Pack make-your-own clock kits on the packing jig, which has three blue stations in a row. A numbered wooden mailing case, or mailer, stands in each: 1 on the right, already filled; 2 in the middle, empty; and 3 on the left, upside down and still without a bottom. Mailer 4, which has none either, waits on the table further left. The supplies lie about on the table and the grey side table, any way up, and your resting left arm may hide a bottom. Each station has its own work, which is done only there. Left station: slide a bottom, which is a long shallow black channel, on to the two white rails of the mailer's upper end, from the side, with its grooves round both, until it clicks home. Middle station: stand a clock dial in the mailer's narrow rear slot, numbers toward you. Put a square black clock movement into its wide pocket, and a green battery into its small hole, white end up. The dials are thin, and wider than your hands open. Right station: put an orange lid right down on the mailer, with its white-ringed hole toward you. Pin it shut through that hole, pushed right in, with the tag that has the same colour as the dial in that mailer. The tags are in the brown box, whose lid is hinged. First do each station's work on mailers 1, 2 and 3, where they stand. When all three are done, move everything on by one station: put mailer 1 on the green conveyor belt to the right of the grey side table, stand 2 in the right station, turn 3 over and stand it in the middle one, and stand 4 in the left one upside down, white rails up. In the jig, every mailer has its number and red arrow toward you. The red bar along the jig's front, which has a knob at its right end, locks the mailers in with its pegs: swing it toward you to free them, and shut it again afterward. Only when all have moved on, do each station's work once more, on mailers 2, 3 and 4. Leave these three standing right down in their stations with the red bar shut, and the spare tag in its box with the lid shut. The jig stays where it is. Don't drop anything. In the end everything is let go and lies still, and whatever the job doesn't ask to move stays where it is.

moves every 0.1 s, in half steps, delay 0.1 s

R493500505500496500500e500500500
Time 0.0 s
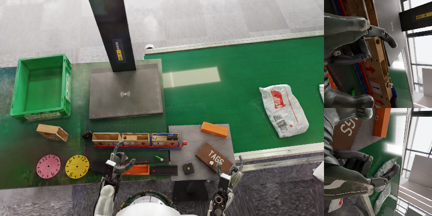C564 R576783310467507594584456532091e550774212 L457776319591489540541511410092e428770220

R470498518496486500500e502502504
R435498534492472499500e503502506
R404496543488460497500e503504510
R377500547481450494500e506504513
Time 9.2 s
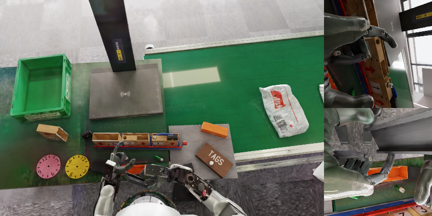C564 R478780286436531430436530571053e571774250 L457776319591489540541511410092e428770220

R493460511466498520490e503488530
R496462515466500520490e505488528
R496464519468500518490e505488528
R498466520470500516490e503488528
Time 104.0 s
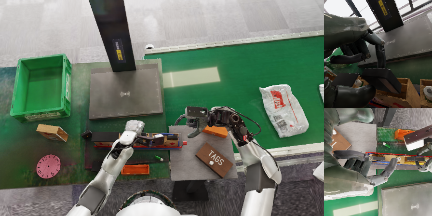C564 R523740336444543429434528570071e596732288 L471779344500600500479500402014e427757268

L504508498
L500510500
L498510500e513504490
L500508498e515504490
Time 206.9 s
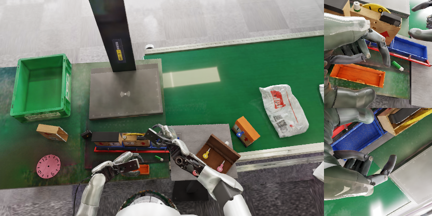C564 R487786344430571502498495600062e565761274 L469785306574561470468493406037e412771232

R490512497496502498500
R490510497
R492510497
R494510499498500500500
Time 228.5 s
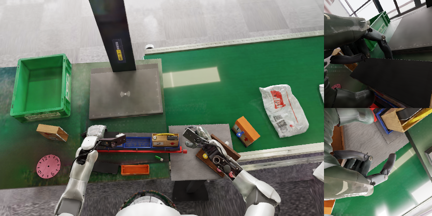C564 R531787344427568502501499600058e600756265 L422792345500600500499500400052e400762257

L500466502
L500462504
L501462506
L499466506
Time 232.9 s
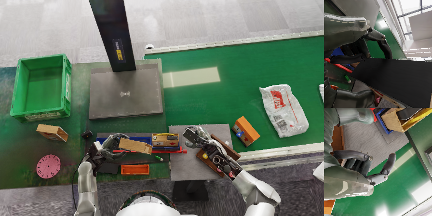C564 R531787344427568501501499600058e600756265 L455753322596483478482521404052e419770243

L511490495494504464490
L508490499494502462490
L504494500495502478490
L500496502499500494490e490500501
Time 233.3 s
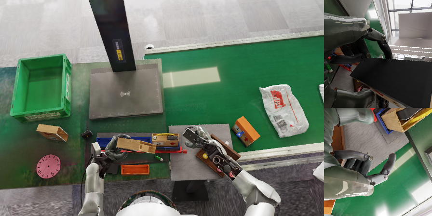C564 R531787344427568501501499600058e600756265 L457751321588459477485521403052e422770242

L496496502e486500502
hold
L496498500
L496498500
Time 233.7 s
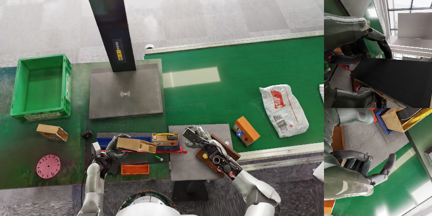C564 R531787344427568501501499600058e600756265 L458751322588458478485521403052e421770242

hold
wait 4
R487488489502500514500e497510488
R465466474508500537500e488528469
R462462468511500543500e486534463
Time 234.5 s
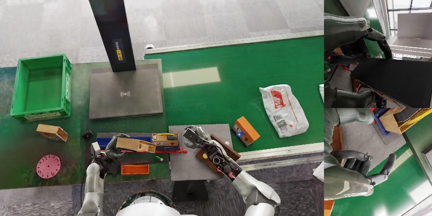C564 R529784342422562503501497600058e600757264 L457751322588458478486521403052e421770242

R479484478505500524500e491520477
R495498494
hold
hold
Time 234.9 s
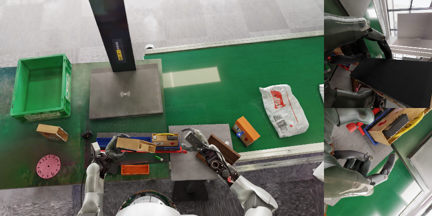C564 R525781339414550505502494600058e597761260 L457751322588458478486521403052e421770242

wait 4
R485494492503498506500e492506497
R442478472507492523500e468526486
R395454444509486545500e436548469
R370428420512486565500e408560452
R377410414513492575500e392560436
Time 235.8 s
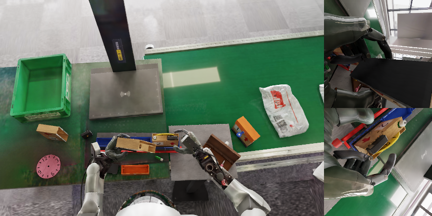C564 R512773333405530502498487599058e590767256 L457751322588458478486521403052e421770242

R406402420513502577500e387552427
R442406434510508571500e393538424
R470424453507512558500e412522434
R487454471502510536500e443510456
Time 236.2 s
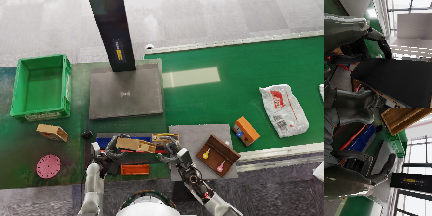C564 R496754319402480505509478597058e570776244 L457751322588458478486521403052e421770242

R495482489500504516500e476504481
R500496496
hold
hold
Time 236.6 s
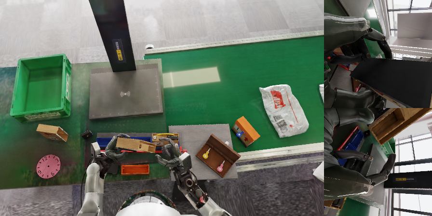C564 R495750317405468508515479597058e564777239 L457751322588458478486521403052e421770242

hold
R492502501500500500506
R486504502500500500506
R484504502502498502505
R486502502
R486502502
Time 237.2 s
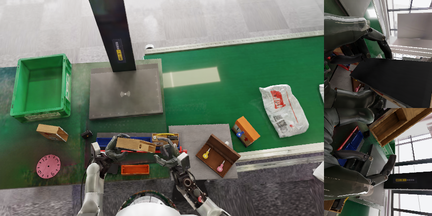C564 R493751317406468508515479597061e562777240 L457751322588458478486521403052e421770242

R486502502
R486500502
R488500501e484500498
R490500501e484500498
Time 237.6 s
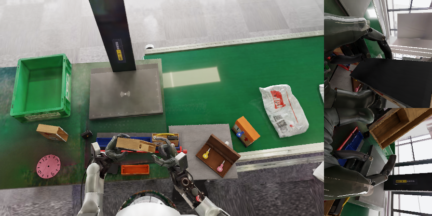C564 R491752317406468507515478597061e560776240 L457751322588458478486521403052e421770242

R490504501
R490504501
R490502501
R490500501
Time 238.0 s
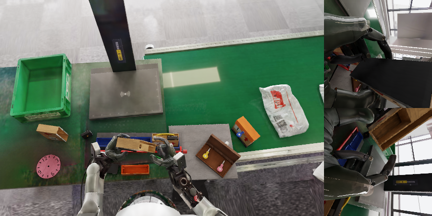C564 R490753318406467507515479597061e558776240 L457751322588458478486521403052e421770242

R488500501
R488500501
R488500501
R492498501
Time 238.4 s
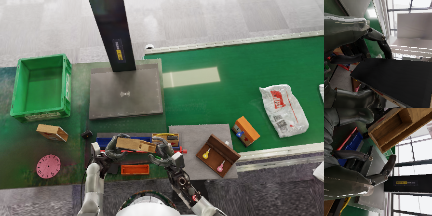C564 R488753318406467507515479597061e556776241 L457751322588458478486521403052e421770242

R496498500500500502460
R498498500500500502460
R498500500500500500460
R498500500500500500465
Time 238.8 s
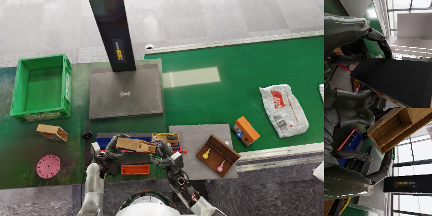C564 R487753318406467507515479597039e556776241 L457751322588458478486521403052e421770242

R498500500500500500465
R498500500500500500465
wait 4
L502500500500500500527
L502500500500500500527
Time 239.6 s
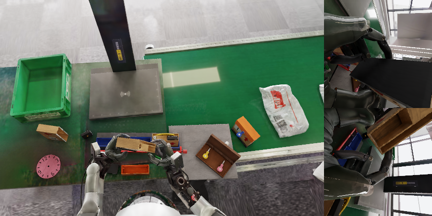C564 R487753318406467507515479597039e555776241 L457751322588458478486521403052e421770242

L502500500500500500520
L500500500500500500505
hold
hold
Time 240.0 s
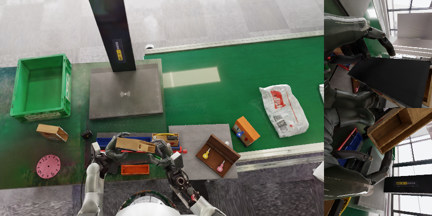C564 R487753318406467507515479597039e555776241 L457751322588458478486521403070e421770242

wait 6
L490504503
L479510507
L471516507
L471514507500498504500
L473514507e463498508
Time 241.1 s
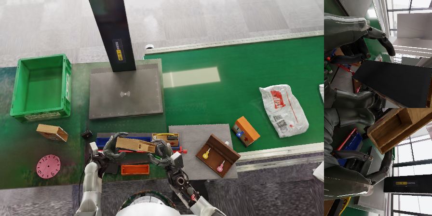C564 R487753318406467507515479597039e555776241 L454752323588458477486522403070e418769243

L479510507e468498506
L484508504504496518495
L486502502511490529495
L482500500514486535500
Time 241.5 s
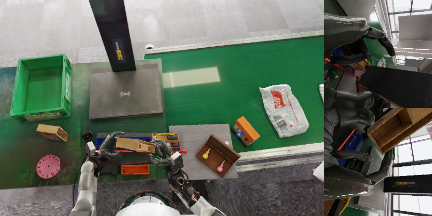C564 R487753318406467507515479597039e555776241 L450754324592466479486523404069e413769244

L480498498514486533500
L480498498514488533500
L482496500514488531500
L486498500508492521500
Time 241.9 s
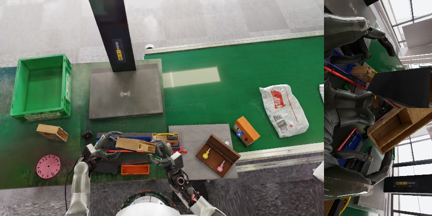C564 R487753318406467507515479597039e555776241 L447753323598490485489531405069e408769242

L488498499508494519500
L488498499508492521500
L486496500508490521500
L490500499504494514500
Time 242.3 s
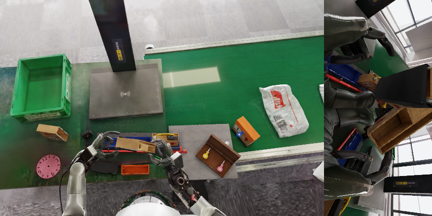C564 R487753318406467507515479597039e555776241 L445752323599505490489535407069e405769241

L492500499506494513500
L490498499508494517500
L488496497508492519500
L490498499506494515500
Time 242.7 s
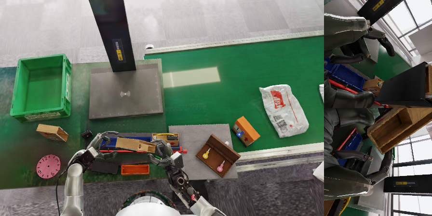C564 R487753318406467507515479597039e555776241 L444751323599516495489539409069e403769240

L490498499508492521500
L488496499512488531500
L494496497511488527500
L504500498508492521500
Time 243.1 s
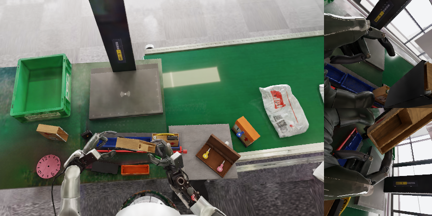C564 R487753318406467507515479597039e555776241 L442750323594533504488543411069e400768238

L510504497506494519500
L506502497506496513500
hold
hold
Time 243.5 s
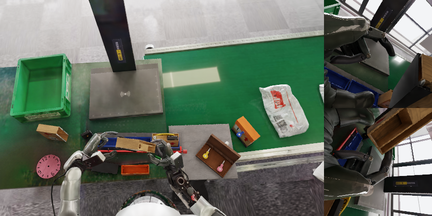C564 R487753318406467507515479597039e555776241 L443750323590542509487546412069e399768237

hold
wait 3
R510502519503502488490e512498513
R538504564508510461490e531496539
R568500603511520442490e545490559
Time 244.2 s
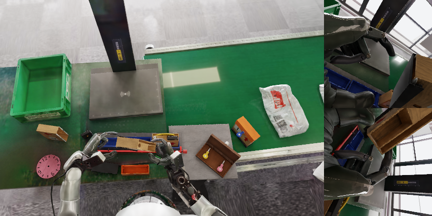C564 R488754321404474508514477596039e557776243 L443750323590543509487546412069e399768237

R567494593509520453490e540488552
R535492544506510479490e521494528
R507496509
hold
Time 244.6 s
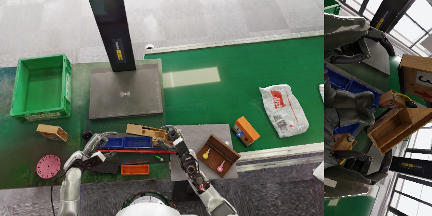C564 R498753335402499518517468593039e563774250 L443750323590543509487546412069e399768237

hold
hold
R494502497500500496490e500500500
R479510490498500486490e498500500
R464516484497500476490e498500500
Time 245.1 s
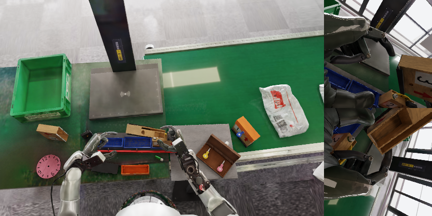C564 R497754334402502518516468593039e563774251 L443750323590543509487546412069e399768237

R453520477498502468490e496500502
R450518472502504462490e496498502
R452514467504508461490e496498504
R460508468506512465490e496498504
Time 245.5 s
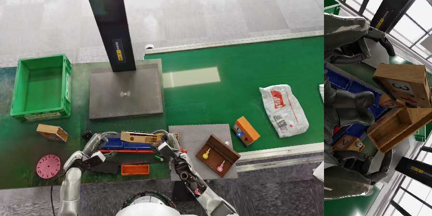C564 R488759330406526521511465593039e562774251 L443750323590543509487546412069e399768237

R468500467508514469490e496498502
R478494468511514475490e496500502
R485488472510512483490e496500502
R490488479509510489490e498500502
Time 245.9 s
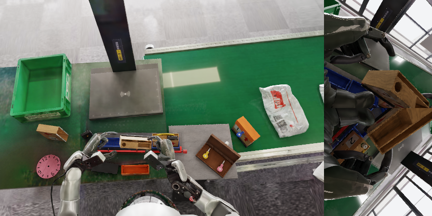C564 R482759323416544532511457590039e562774251 L443750323590543509487546412069e399768237

R494490487505506493490e498500502
R497494494e498500500
R498496498
hold
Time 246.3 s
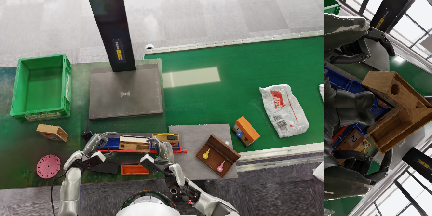C564 R481758321420547536513454588039e562774252 L443750323590543509487546412069e399768237

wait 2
L506502501
L512504501
L514506500498500498500
L514506500
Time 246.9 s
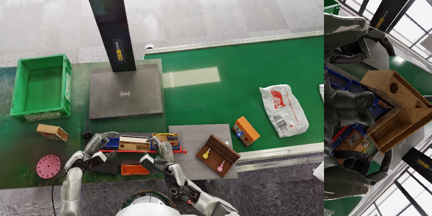C564 R481758321419547536513454588039e561774252 L445751323590543509487546412069e399768237

L512506503498498498500
L512504503
L512504501
L510506501500500498500
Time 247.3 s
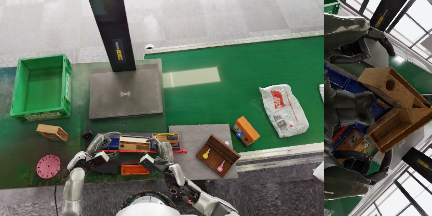C564 R481758321419547536513454588039e561774252 L447752323590543509487546412069e401769237

L508504501
L510504501
L510504501
L510504501
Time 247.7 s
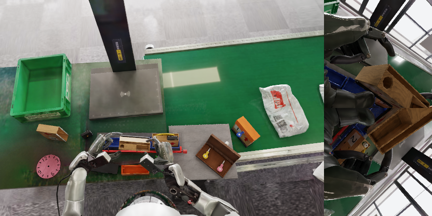C564 R481758321419547536513454588039e561774252 L449752323590542509488546412069e402769237

L510504501
L512504501
L510504501
L510504501
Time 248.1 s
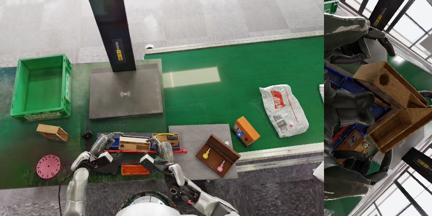C564 R481758321419547536513454588039e561774252 L451753323590542509488546412068e403769237

L506504501498500498460
L502502500498500498460
L500502500498500498460
L500502500500500500465
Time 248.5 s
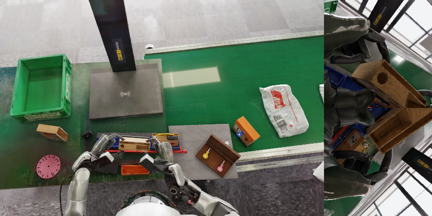C564 R481758321419547536513454588039e561774252 L451753323590542509488546412039e404770237

L500502500500500500465
L500502500500500500465
L500502500
hold
L500500500
hold
R502500500500500500531
R502500500500500500531
R500500500500500500524
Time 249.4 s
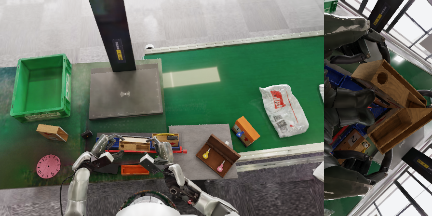C564 R481758321419547536513454588049e561774252 L451753323590542509488546412039e404770237

R500504500500500500506
hold
hold
hold
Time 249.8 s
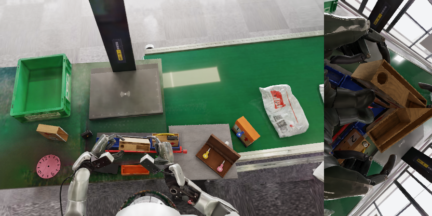C564 R481758321419546536513454588061e561774251 L451753323590542509488546412039e404770237

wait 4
R501486490e494504485
R511458471500498502500e487512455
R528436461e480516432
R535450470498502502500e481512438
R520478486e490506467
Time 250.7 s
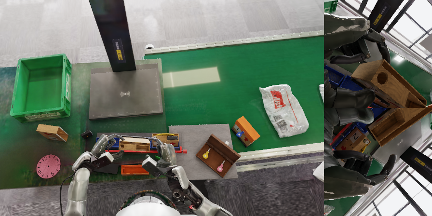C564 R484750316419547536512453588061e559776244 L451753323590542509488546412039e404770237

R506496495
R500498500
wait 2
L501506506498498498490e502500502
L496520519492498497490e505500509
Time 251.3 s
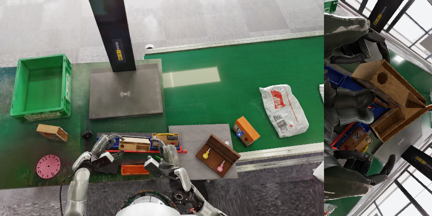C564 R486748315419547536513454588061e558776240 L451753323591541510489546412039e404769238

L496540533483498496490e507498521
L491552545479498494490e508496531
L490564552475498491490e511494539
L490570555471496489490e513490545
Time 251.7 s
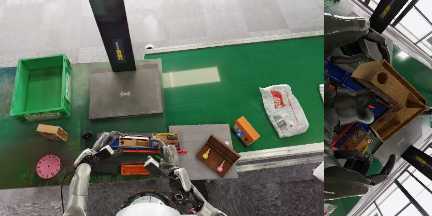C564 R486748315419547536513454588061e558776240 L449762330592539506491535407039e405769242

L492574553469496490490e513488547
L493572547470496487490e511486547
L495568541472496487490e511486545
L498560532473496489490e511484543
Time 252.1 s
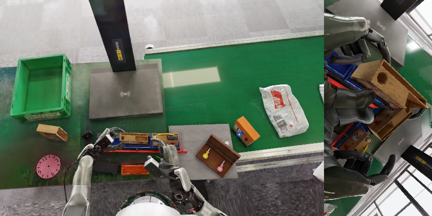C564 R486748315419547536513454588061e558776240 L447779341595532501497513401039e408766251

L501548524477498489490e510486535
L502536516483500492490e509488527
L503520510489500495490e506492517
L504508504e503498506
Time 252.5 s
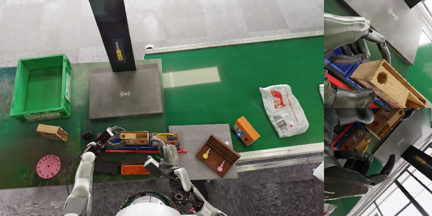C564 R486748315419547536513454588061e558776240 L446786345596527499499501400039e409764257

L504504500
L504502498
L504502498
L504502498
L504502498
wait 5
L503498508489500507490
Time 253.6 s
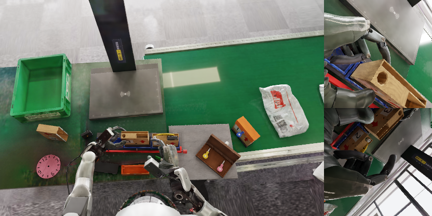C564 R486748315419547536513454588061e558776240 L447787345596526499499499400039e409764258

L506494515478500515490
L502492520483500508490
L500502516488500501490
L505508509494498501490
